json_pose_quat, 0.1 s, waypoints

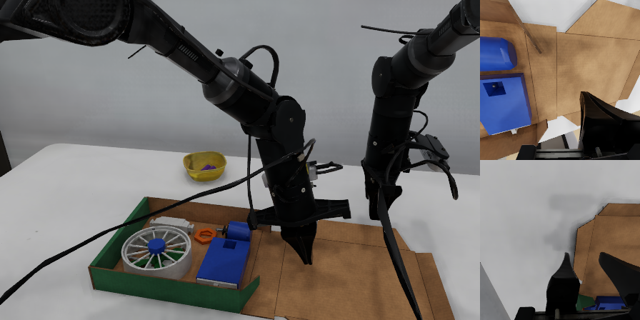R 434 -188 68, 2 -1 -100, -100 -1 -2, 55. L 301 -80 49, 1 -28 -96, 1 -96 28, 0. Camera -167 -73 435, 88 18 -45, 20 -98 0
{"right": {"position": [0.434, -0.188, 0.068], "rotation": [0.006, -0.710, 0.704, -0.010], "gripper": 0.055}, "left": {"position": [0.301, -0.080, 0.049], "rotation": [0.142, 0.990, 0.006, 0.005], "gripper": 0.000}}

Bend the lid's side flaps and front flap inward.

{"right": {"position": [0.430, -0.190, 0.063], "rotation": [-0.001, -0.708, 0.706, -0.003]}, "left": {"position": [0.296, -0.088, 0.051], "rotation": [0.151, 0.989, -0.002, -0.001]}}
